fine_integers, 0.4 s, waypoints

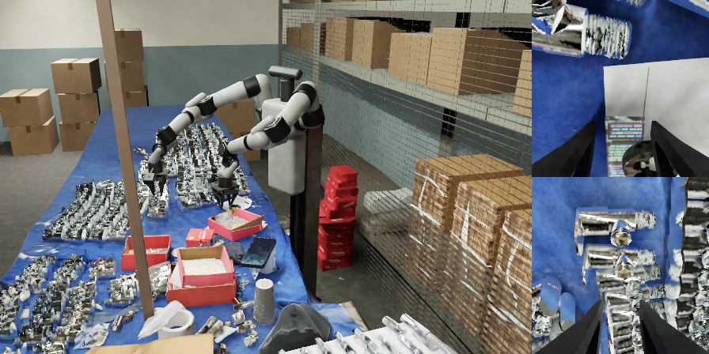R 585 -178 93, 1 2 -100, 72 -69 -1, 29. L 346 -39 13, 0 -1 -100, -100 5 0, 44. Base. Camera 1419 1450 808, -62 -71 -34, -75 66 0
58470,-17849,9267,-28786,-12263,-184,2910,34555,-3907,1264,21539,-22756,117,4379,0,0,0

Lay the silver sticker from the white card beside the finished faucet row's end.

58495,-17856,9282,-28787,-12265,-187,2851,34506,-3993,1375,21501,-22793,148,1900,0,0,0
